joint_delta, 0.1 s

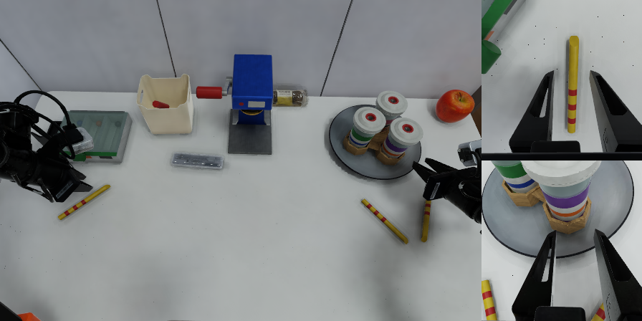R joints -22 102 -35 -33 36 -16, 392 -381 86, 84 29 -45, 29 -95 -8, 32. L joints 11 107 -75 45 -18 56, 336 348 61, 24 -25 -94, -72 -69 0, 31. Camera 56 0 656, 50 2 -86, 3 -100 0

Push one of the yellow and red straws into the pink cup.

R516468419689439502499 L500500500500500500501
